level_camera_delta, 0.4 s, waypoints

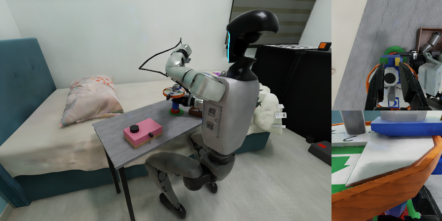R 55 380 821, -89 5 45, 45 0 89, 40. L 81 260 839, 10 89 44, 84 17 -52, 23. Camera 563, 0 49 87, 100 0 0

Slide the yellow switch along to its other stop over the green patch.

R500500500500500500460 L509490505503503505499
